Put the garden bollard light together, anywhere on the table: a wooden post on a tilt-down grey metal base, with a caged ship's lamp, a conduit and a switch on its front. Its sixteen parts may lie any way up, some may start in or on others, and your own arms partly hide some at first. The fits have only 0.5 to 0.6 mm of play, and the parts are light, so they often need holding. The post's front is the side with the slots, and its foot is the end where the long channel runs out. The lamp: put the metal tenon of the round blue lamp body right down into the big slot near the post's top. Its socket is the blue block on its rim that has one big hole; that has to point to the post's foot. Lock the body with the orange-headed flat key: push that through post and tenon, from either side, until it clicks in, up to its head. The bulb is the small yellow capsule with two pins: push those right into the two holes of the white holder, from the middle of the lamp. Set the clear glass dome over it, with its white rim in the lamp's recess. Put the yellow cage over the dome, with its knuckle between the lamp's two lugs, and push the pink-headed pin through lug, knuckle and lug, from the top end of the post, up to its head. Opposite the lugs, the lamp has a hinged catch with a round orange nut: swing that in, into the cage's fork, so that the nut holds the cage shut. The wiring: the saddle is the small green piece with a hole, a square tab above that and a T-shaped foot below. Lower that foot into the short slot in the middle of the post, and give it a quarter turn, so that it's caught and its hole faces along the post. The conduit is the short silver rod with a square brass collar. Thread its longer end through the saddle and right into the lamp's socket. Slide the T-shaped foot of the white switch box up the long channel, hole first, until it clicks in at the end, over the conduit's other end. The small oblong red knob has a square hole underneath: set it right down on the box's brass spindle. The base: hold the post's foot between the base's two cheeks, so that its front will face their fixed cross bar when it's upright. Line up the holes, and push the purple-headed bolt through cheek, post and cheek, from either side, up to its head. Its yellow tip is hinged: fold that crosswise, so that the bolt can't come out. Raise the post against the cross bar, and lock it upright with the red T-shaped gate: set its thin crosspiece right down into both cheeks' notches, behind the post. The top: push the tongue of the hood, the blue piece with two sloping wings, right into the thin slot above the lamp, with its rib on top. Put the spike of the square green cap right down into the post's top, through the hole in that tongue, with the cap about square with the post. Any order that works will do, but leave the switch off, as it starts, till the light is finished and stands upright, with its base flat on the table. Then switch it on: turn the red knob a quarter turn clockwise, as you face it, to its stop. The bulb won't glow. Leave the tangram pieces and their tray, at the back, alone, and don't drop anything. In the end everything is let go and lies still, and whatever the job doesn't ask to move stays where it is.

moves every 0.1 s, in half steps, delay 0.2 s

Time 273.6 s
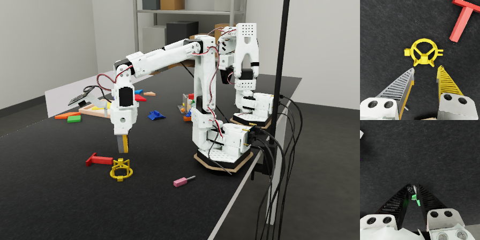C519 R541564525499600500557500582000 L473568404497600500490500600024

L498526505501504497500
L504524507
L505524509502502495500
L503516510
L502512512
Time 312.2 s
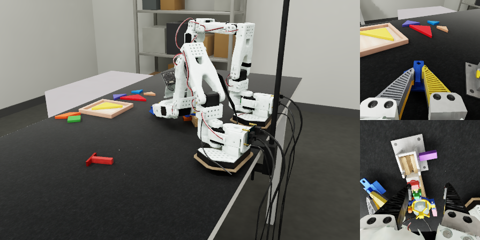C519 R514555500498600500600502500036 L488569487457528586586484548006

L524430490504484439495
L522434491506480438495
L522436491507476435495
L523446488503470428495
L525450487503462424495
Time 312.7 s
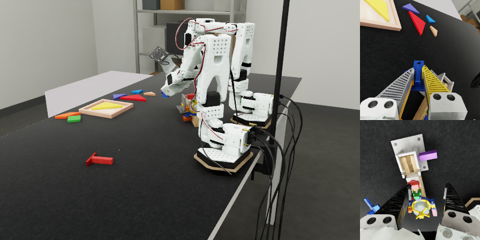C519 R514555500498600500600502500036 L494553485466548581551438559006

L525464483499458424495
L524468481498454427495
L524484476493448429495
L524492476489444431495
L522498473486440435495
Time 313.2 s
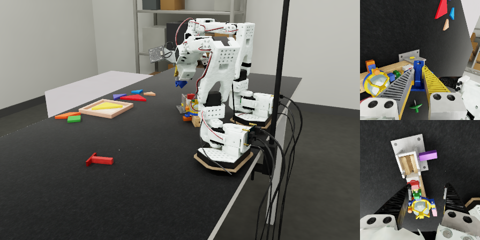C519 R514555500498600500600502500036 L500546481478570568471429564006

L521502471485438440495
L524512467479434443495
L525514465477430447495
L524518463475428452495
L523524461474426459495
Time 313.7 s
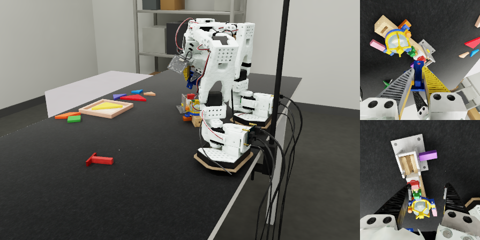C519 R514555500498600500600502500036 L506547473489587548408473529006

L519550468478442471495
L515570477484458481495
L508564485488478490495
L501544497498492496495
L500522500
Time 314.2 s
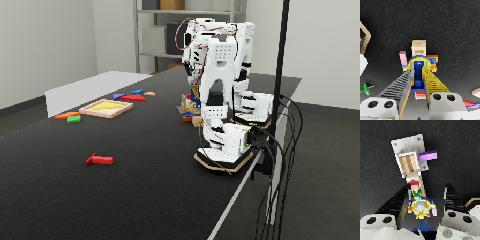C519 R514555500498600500600502500036 L510559466495596527401500485006

L501506502
L498498505
L500498504
L500498504
L498498505
L500498504
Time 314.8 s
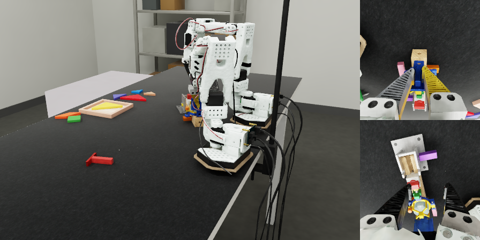C519 R514555500498600500600502500036 L511564465496597526402500483006

hold
hold
L495498503504498500495
L491494505507494501495
L495496503504494500495
L496496502
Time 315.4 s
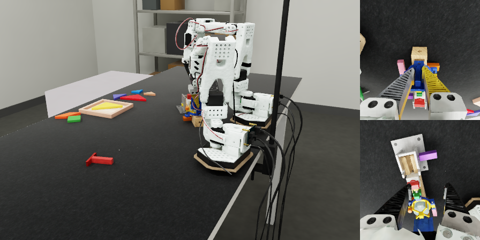C519 R514555500498600500600502500036 L511564466496596527402500483006

hold
L496496502
L498498501
hold
hold
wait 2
